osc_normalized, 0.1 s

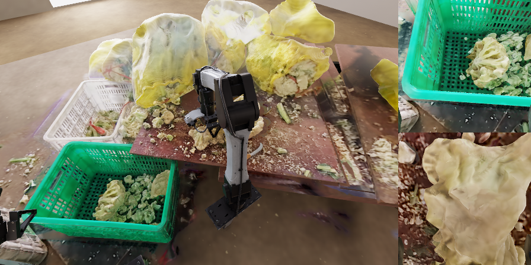R 298 -322 414, -22 4 -98, 96 -17 -22, 97. L 286 352 504, 56 -35 -75, -52 -85 1, 97. Camera -111 7 1042, 52 -35 -78, -55 -83 1

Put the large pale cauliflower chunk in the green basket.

[-0.002, 0.000, -0.026, 0.002, -0.005, 0.002, -1.00, 0.000, 0.000, 0.000, 0.000, 0.000, 0.000, -1.00]
